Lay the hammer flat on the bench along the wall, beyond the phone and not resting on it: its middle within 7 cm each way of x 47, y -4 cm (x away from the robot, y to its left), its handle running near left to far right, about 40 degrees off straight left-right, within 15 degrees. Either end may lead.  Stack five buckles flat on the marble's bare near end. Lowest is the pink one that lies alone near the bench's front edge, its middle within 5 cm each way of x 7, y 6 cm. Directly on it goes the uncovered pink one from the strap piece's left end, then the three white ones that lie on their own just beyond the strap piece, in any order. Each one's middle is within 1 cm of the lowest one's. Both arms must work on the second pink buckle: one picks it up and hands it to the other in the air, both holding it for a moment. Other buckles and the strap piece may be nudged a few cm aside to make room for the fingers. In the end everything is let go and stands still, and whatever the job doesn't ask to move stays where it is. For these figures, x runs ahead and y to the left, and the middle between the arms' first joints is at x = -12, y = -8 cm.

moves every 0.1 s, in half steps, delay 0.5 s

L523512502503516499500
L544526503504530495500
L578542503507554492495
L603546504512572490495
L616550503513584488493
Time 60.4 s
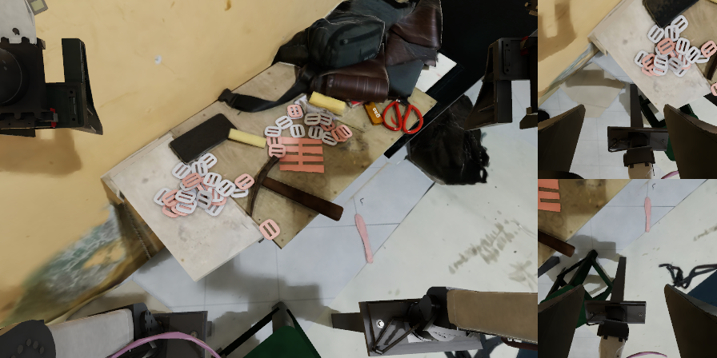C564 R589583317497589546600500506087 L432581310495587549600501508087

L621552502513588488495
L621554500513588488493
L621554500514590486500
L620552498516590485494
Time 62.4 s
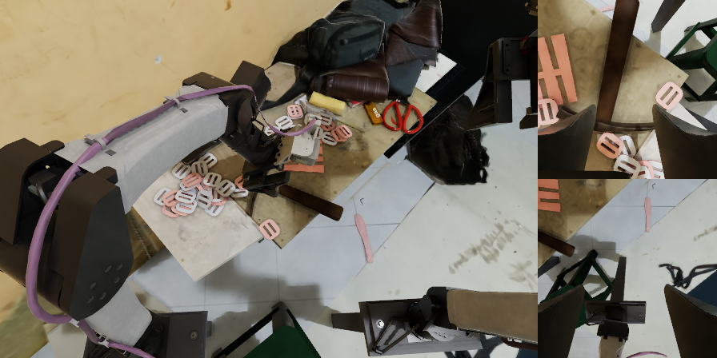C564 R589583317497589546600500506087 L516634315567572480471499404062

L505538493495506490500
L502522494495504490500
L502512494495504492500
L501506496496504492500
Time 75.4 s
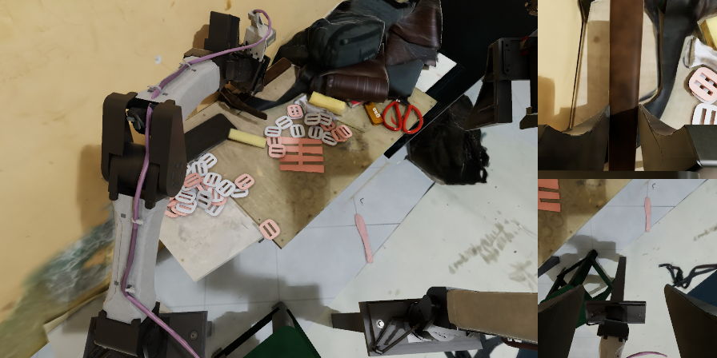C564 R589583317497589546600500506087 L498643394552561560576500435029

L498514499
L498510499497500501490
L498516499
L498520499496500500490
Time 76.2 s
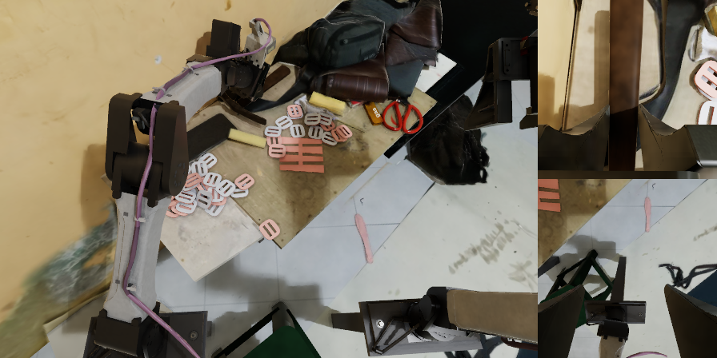C564 R589583317497589546600500506087 L498648394551563559576499435029

L498514499
L498516499496498500490
L498514499
L499518497495498502490
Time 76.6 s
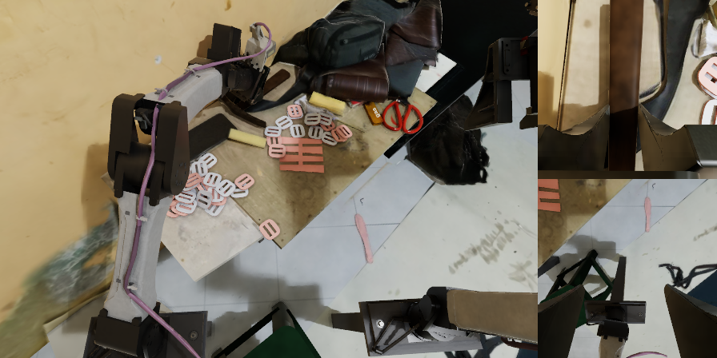C564 R589583317497589546600500506087 L498651393551564557575498434029

L497524497493498502490
L497526497493498502490
L497530497493498502490
L498536495493498502490
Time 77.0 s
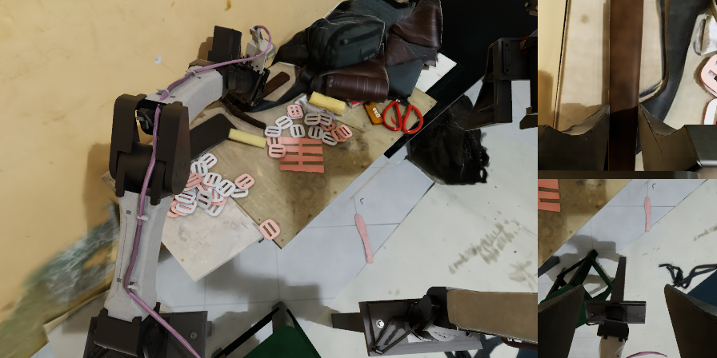C564 R589583317497589546600500506087 L498652393551564557575498434029

L498536495492498504490
L496542494490498503490
L496548492490498503490
L496550492490498503490
L496556492488498504490
L496562488486498503490
L496562488486498503490
L500500500500500500490
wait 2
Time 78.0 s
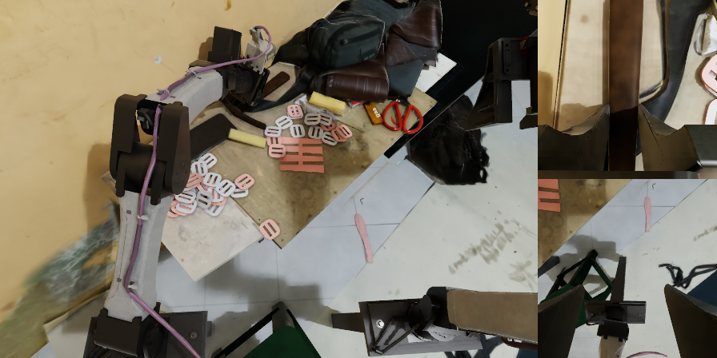C564 R589583317497589546600500506087 L498653393552564557575498434029

L501504498
L501504498498500499528
L501504498500500500528
L499504497498500499524
L496510494
L494512493495498502500
L494512493494498504500
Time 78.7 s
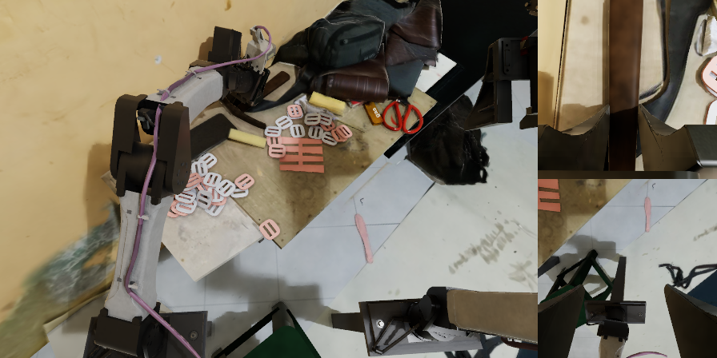C564 R589583317497589546600500506087 L498652394552564557575498434032

L494512493494498504500
L494510493495498502500
L493512495495496502500
L494512493495496502500
